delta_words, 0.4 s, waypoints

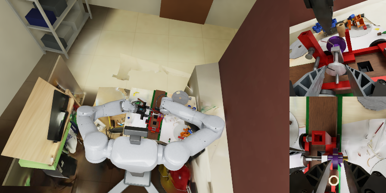R 171 1230 522, 5 98 20, 98 -1 -20, 21. L 88 1275 535, 88 48 -3, -18 28 -94, 37. Camera 1355, 2 88 48, 100 -2 0

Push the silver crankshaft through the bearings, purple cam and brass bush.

R right 3 up 5 near 2 tipaway 0 close 1 L right 3 near 1 tipaway 0 close 37
